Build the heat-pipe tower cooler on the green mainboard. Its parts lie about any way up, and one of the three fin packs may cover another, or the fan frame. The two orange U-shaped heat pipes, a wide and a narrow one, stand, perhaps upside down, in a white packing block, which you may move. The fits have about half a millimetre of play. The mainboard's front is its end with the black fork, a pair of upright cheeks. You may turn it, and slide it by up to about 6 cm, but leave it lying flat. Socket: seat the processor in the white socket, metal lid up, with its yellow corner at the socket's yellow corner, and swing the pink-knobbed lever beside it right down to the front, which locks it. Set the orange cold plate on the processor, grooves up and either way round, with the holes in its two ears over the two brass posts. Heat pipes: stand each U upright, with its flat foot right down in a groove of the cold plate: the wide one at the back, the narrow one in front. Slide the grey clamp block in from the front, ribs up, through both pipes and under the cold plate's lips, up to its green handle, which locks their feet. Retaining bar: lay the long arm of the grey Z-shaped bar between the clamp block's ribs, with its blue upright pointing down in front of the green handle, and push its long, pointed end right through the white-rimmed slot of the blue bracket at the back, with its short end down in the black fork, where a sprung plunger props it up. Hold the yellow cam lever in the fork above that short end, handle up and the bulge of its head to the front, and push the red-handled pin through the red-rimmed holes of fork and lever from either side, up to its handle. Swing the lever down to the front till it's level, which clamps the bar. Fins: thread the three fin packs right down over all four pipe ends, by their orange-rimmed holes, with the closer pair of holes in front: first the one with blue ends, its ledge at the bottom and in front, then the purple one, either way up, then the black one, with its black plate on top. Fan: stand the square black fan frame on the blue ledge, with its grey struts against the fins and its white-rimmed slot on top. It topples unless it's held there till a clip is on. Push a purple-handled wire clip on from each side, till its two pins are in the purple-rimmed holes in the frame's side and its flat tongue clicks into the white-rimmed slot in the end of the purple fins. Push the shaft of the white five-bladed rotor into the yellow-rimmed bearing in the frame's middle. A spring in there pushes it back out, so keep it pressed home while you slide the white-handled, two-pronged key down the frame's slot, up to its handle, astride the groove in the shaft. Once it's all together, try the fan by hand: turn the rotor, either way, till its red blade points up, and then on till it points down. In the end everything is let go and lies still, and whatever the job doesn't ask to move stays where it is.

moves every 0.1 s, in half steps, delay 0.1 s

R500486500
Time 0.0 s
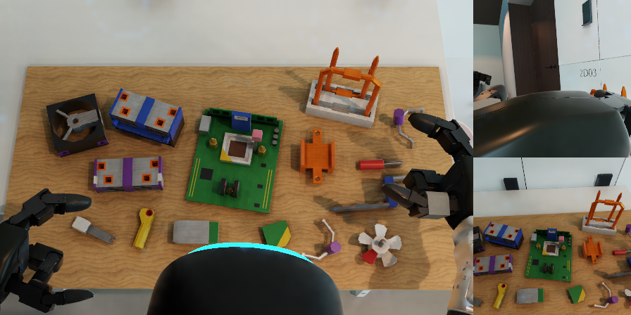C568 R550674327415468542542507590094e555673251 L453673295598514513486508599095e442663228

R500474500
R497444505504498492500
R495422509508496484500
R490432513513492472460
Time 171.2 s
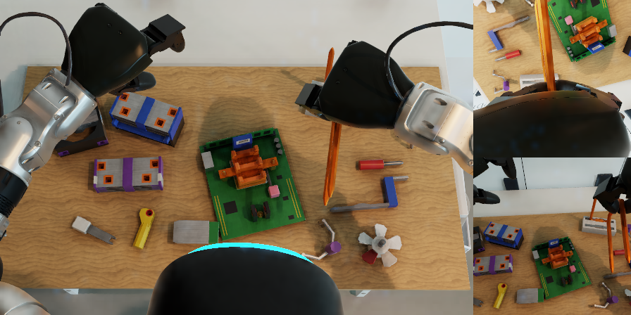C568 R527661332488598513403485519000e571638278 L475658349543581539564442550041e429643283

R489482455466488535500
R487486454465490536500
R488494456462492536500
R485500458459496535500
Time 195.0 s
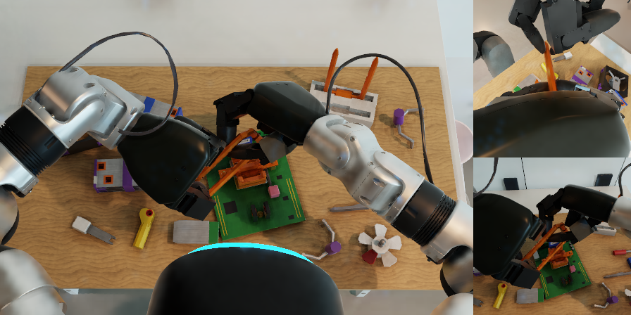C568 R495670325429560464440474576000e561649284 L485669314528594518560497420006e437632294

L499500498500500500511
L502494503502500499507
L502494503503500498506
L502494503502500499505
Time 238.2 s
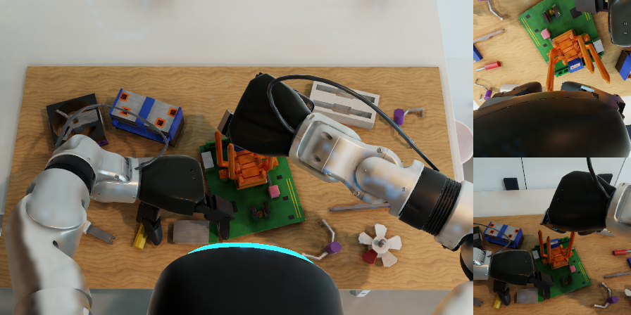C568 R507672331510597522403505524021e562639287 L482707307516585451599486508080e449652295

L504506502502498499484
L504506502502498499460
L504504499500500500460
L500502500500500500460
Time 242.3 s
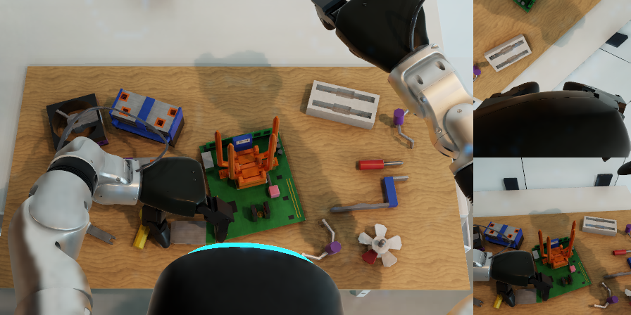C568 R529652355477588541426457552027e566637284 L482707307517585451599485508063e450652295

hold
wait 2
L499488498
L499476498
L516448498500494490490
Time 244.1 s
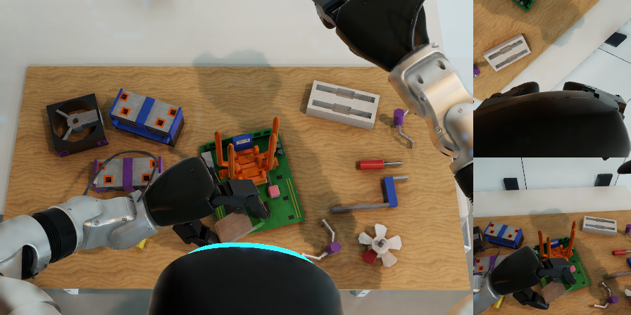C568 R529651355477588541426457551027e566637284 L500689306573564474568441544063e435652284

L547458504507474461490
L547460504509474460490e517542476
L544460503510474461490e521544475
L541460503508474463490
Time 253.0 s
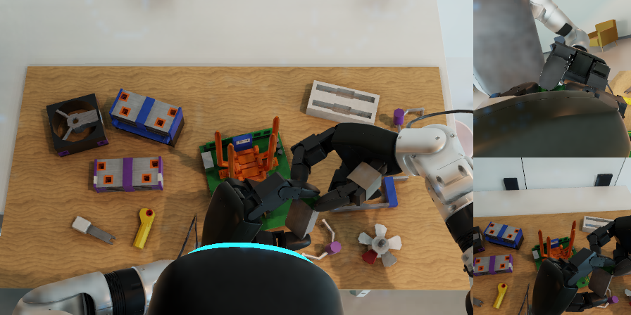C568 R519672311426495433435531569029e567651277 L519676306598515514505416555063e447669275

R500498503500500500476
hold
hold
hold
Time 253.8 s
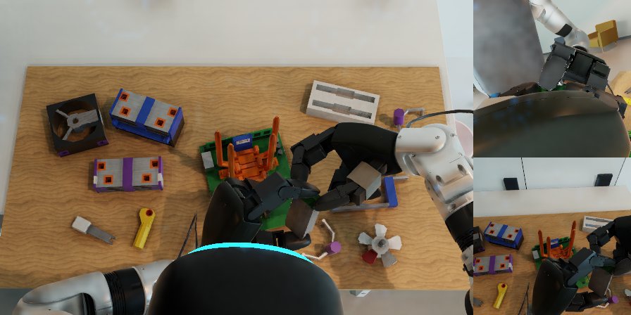C568 R519672311426495433435531570029e567651277 L519676306598515514505416555066e447669275

R498500497 L500502500500500500512
R499502496 L500502500500500500509
R499502496 L498502501500500500506
L498500501500500500505
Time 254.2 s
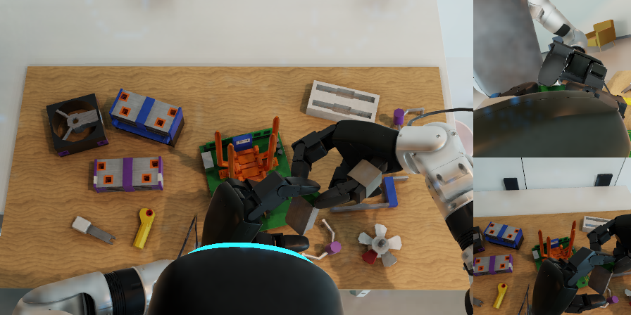C568 R519672311425495434436531570029e567651277 L519676306598515514505417555077e447669275

L500500500500500500505
hold
L493498501
L484496500
L472494497
L468492495
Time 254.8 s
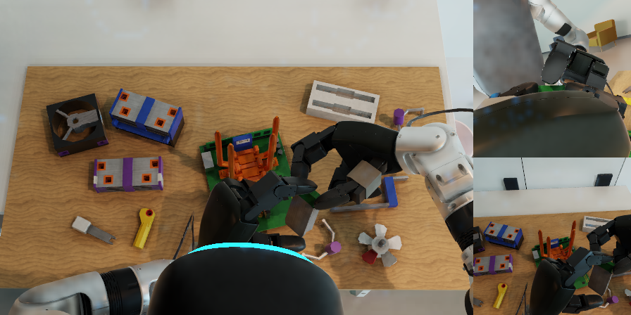C568 R519672311426495433435531570029e567651277 L517676305598516514506416555078e446669275

L469490497
L483490498
L484492500
L484494500
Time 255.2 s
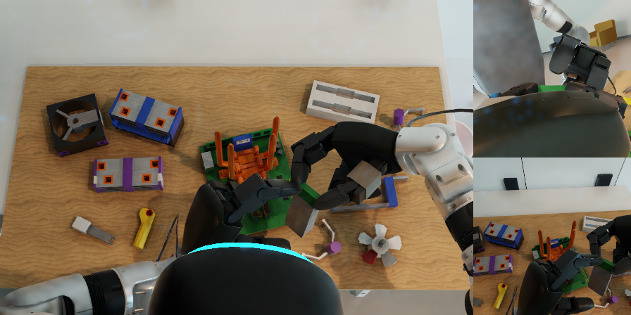C568 R519672311426495433435531570029e567651277 L513675304598516513506416554078e442667274

L483494501
L483494501
L483496501
L483496501
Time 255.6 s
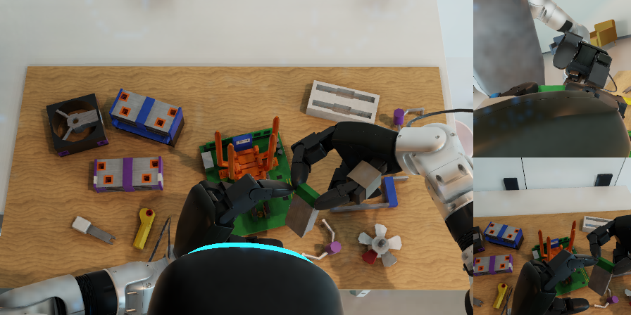C568 R519672311426495433435531570029e567651277 L510675304598516513506416554078e440666273

L486496501
L491496502
L494496502
L497498502
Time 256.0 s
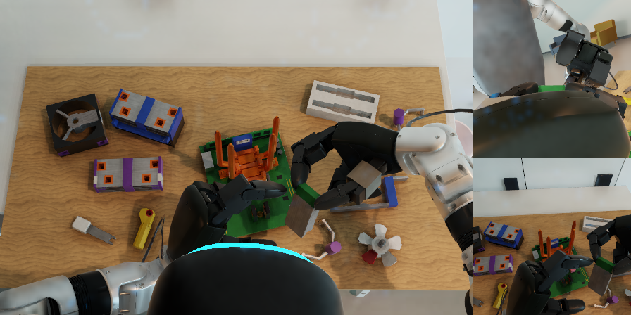C568 R519672311426495433435531570029e567651277 L509675304598515513506416554078e439665273

L497498502
L497498502
L497498502
L497500502
hold
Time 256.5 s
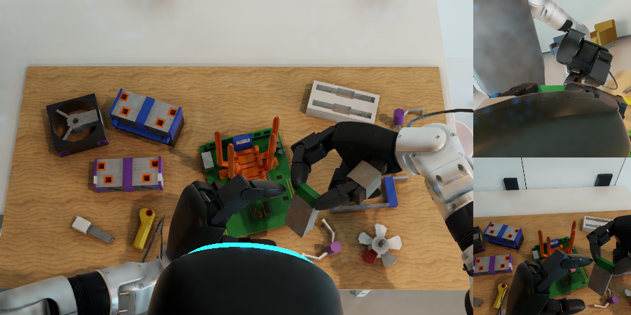C568 R519672311426495433435531570029e567651277 L508674304598515513505416555078e438665273

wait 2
L487498500
L473496498
L458486515502498512500
L451476534503496520500
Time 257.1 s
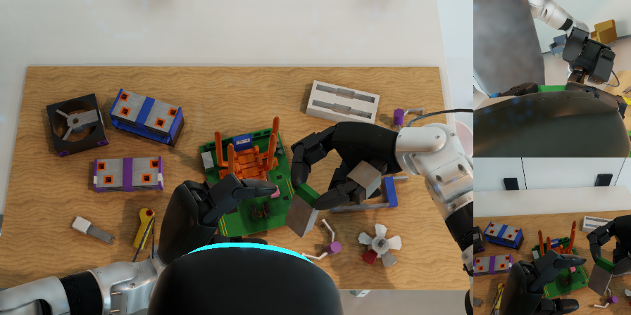C568 R519672311426495433435531570029e567651277 L504674305597518514507417555078e435662272

L459478535503496520500
L467476545506494523500
L468476556507492531500
L475480546506494523500
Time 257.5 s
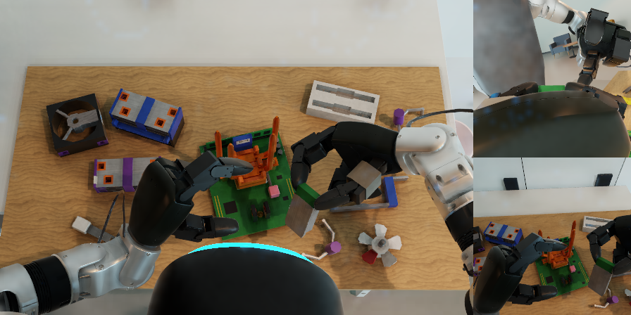C568 R519672311426495433435531570029e567651277 L496671313592534519520417552078e429655274

L475480548504494525500
L469478558507492531500
L473480547506492523500
L475480548504492525500
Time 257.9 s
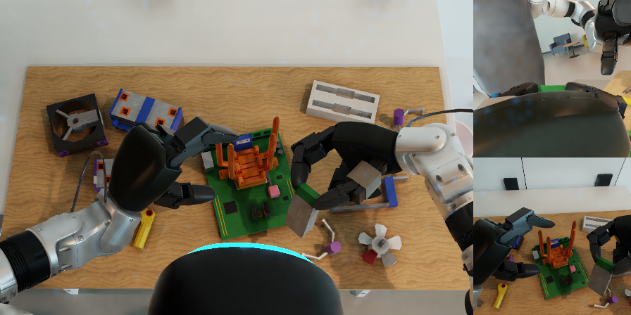C568 R519672311426495433435531570029e567651277 L492668320586546522530419551078e427649276

L467478557507492531500
L472478551507492525500
L468480553506490526500
L465478562507490531500
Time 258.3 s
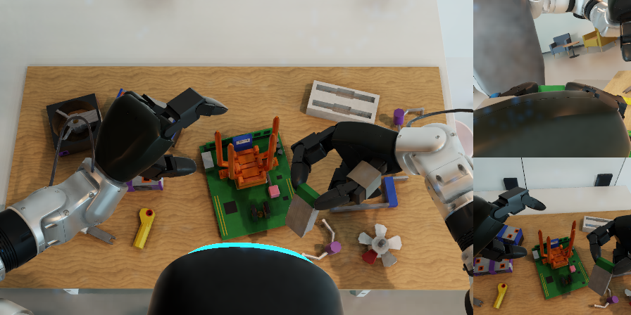C568 R519672311426495433435531570029e567651277 L487665328576560526542425551078e426643278

L468478553507490525500e501486507
L466480553507490525500
L465474556510490528500
L468474553510492528500
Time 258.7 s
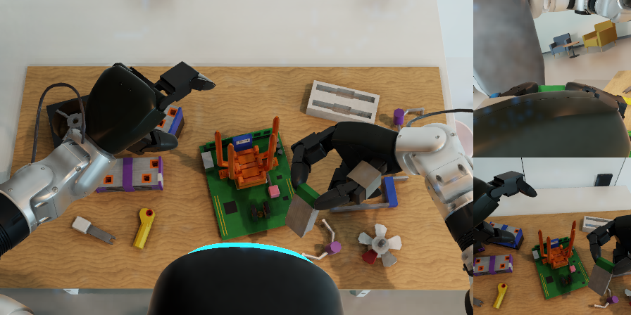C568 R519672311426495433435531570029e567651277 L482663337563571531552431551078e426641280

L471478547507492522500
L472480542506494521500
L474478538507494518500
L479482532507494515500
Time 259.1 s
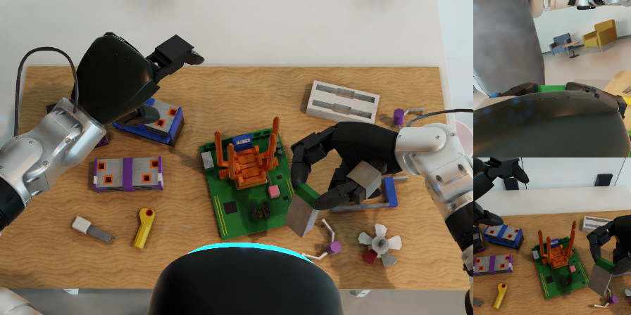C568 R519672311426495433435531570029e567651277 L479661342554577534559437551078e427638282

L484484525506496511500
L487484526505496509500
L491486520503496507500
L489488519505496506500
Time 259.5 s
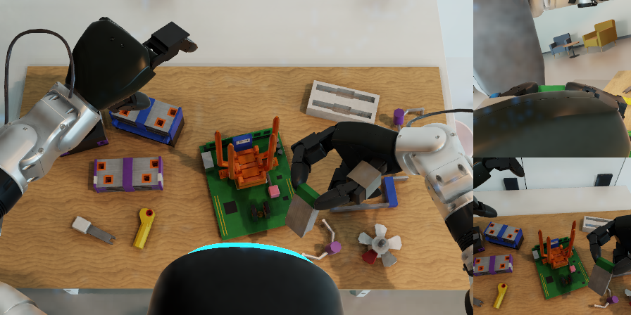C568 R519672311426495433435531570029e567651277 L477660346548580536562440551078e428637283

L489486519505496506500
L489484522506496508500
L492484519505498506500
L493486513
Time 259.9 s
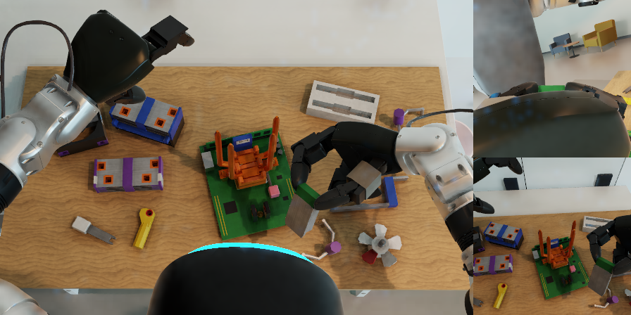C568 R519672311426495433435531570029e567651277 L475659348544582537564442551078e428637284

L495488509
L496488508
L496488508
L496488508
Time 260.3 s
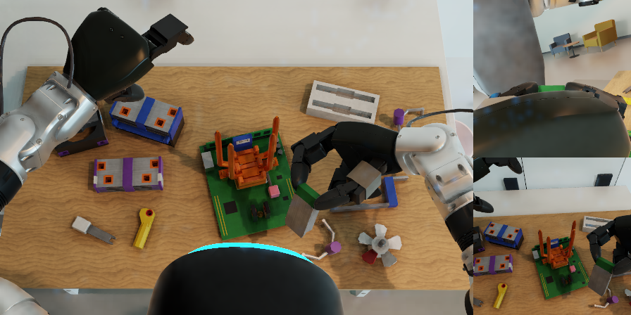C568 R519672311426495433435531570029e567651277 L475659348544582537565443551078e428636284

L498490507
L499490506
L498492504
L500496503
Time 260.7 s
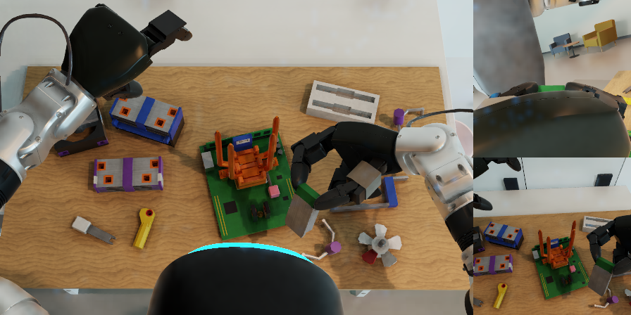C568 R519672311426495433435531570029e567651277 L475658349543582538564442550078e428636285

hold
hold
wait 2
R497504500516494498490
R494510499529490495490
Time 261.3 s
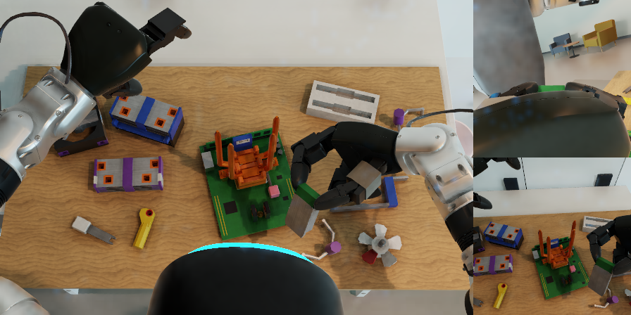C568 R519672311426496433435530570029e567651277 L475658349543582539564442550078e428636285

R493514501539486492490
R491514502542484492490
R490514500542482492490
R492516499542482492490
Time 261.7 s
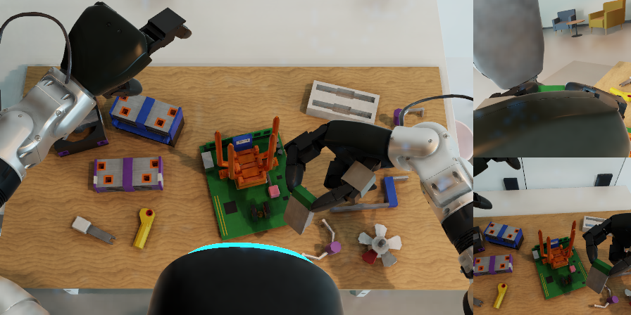C568 R517674311433516427429516569029e567652277 L475658349543582539564442550078e428636285

R493516498542482492490
R492514499542482492490
R492514499542482492490
R492514499542482492490
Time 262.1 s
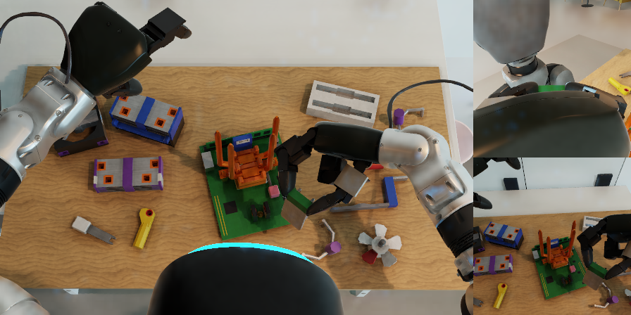C568 R516677310442537427423504563029e566652276 L475658349543582539564442550078e428636285

R492514499541484493490
R490514500541484493490
R490514500542482492490
R492514499542482492490
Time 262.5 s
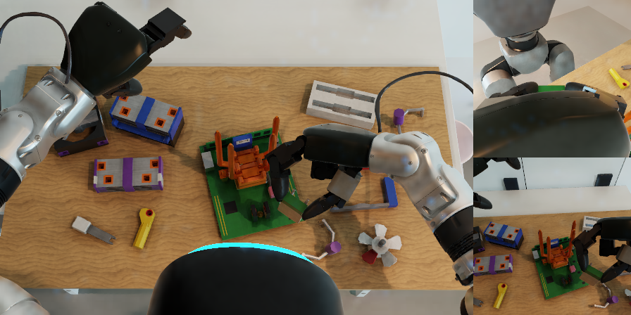C568 R515680310450554432417494556029e566653276 L475658349543582539564442550078e428636285

R492514499542482492490
R492514499542482492490
R492514499542482492490
R492514499542482492490
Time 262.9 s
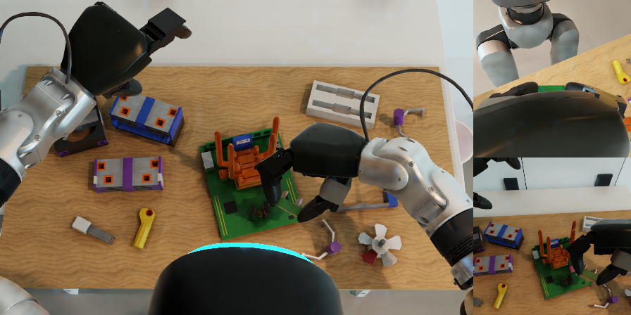C568 R513682310460572443411486544029e566654275 L475658349543582539564442550078e428636285

R493514501542484492490
R494514499542484492490
R494514499542484492490
R494514499542482492490
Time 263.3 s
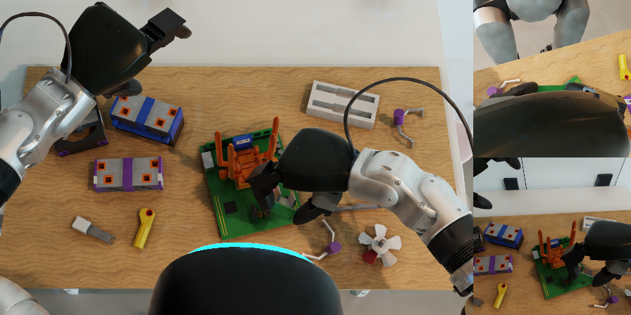C568 R512685310470587462406480529029e567654274 L475658349543582539564442550078e428636285

R493514501542482492490
R494516499542482492490
R494516499542484492490
R493514501542484492490
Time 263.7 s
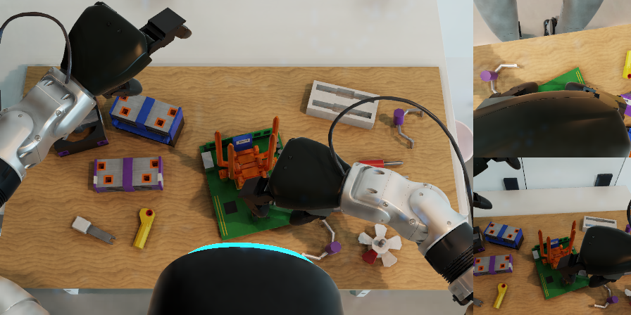C568 R510688309477596482403479513029e567656272 L475658349543582539564442550078e428636285

R493514501542484492490
R493514501542482492490
R493516501541482493490
R493514501542482492490
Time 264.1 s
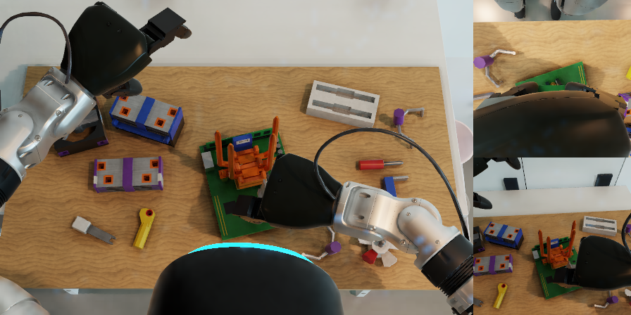C568 R509691309483598504402483498029e567657270 L475658349543582539564442550078e428636285

R490516500542484492490
R487516500542484492490
R488516502541482493490
R490516500541482493490
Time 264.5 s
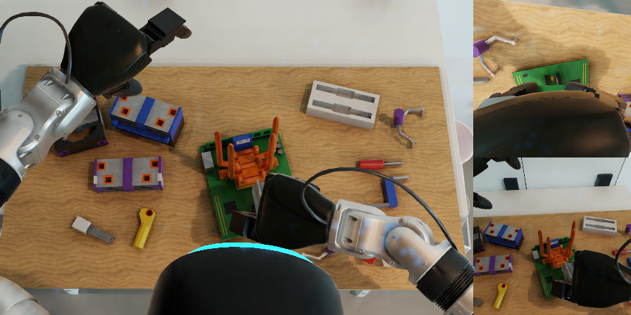C568 R508695310486596526402490485029e567659268 L475658349543582539564442550078e428636285

R488520502539484494490
R488520502535486495490
R490518503530488496490
R495518504517492496490
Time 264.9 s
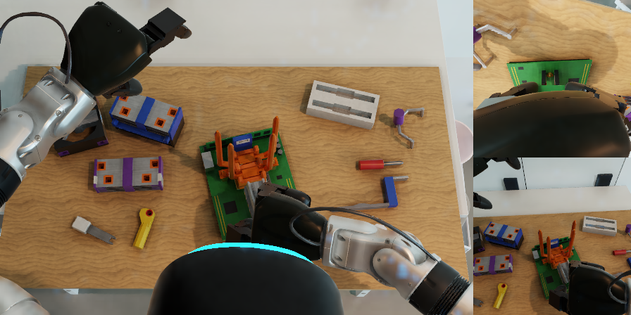C568 R507698310487589544403498475029e566661266 L475658349543582539564442550078e428636285

R495518504509496498490
R497518502
R495516504
R497510502
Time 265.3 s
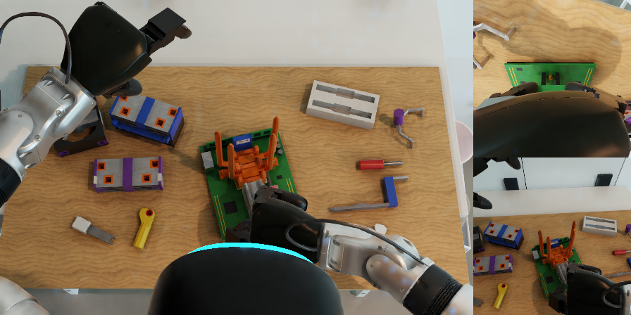C568 R506701311487588546404500474029e565662266 L475658349543582539564442550078e428636285

R497506500
Re503494507
R496498498e503494507
R496500498
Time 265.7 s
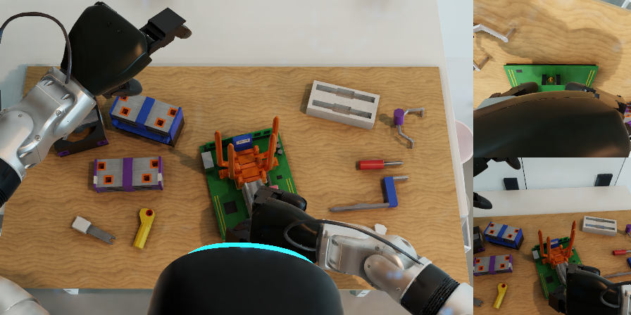C568 R506702312487587547404501473029e565662267 L475658349543582539564442550078e428636285

R498500497
hold
hold
hold
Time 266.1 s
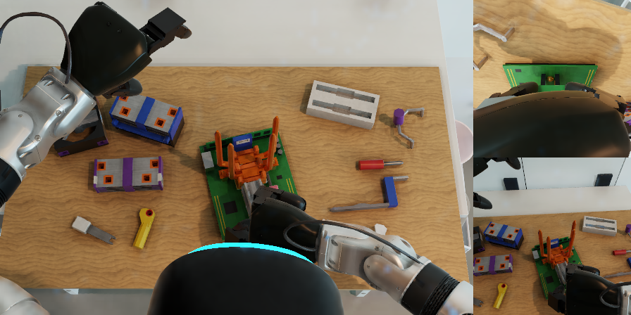C568 R506702311487587547404500473029e565662267 L475658349543582539564442550078e428636285

hold
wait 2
R498500504
R498500507
R497502510499502498490
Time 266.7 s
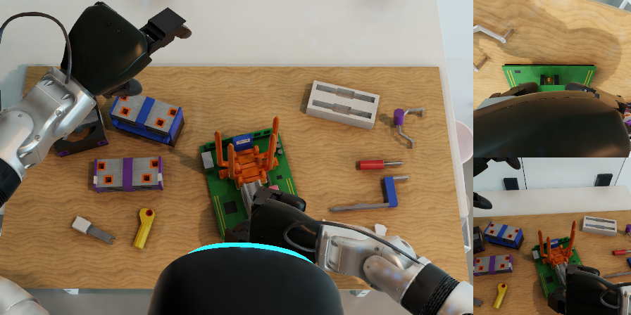C568 R506702312487587547404500473029e565662267 L475658349543582539564442550078e428636285

R497502510
R497502510
R499502511
R496502511e498490517
